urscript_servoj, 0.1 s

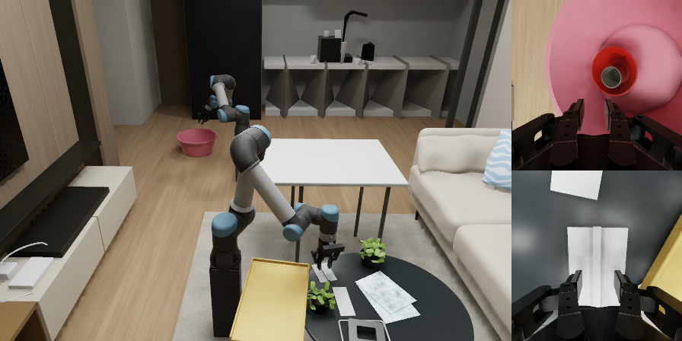R joints -207 -79 127 -137 -90 49, 456 -934 -553, -1 0 -100, -97 -25 1, 38. L joints -73 -28 74 -135 -59 -1, -468 1482 -734, -49 -17 -86, 82 25 -52, 26. Camera 172 -2320 619, -2 89 -45, 100 2 0
servoj([-3.6130, -1.3804, 2.2080, -2.3913, -1.5705, 0.8471]) # right
rq_move(140) # right
servoj([-1.2736, -0.4860, 1.2925, -2.3531, -1.0269, -0.0131]) # left
rq_move(178) # left

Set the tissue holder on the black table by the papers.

servoj([-3.6157, -1.3906, 2.2046, -2.3836, -1.5677, 0.8443]) # right
rq_move(86) # right
rq_move(177) # left
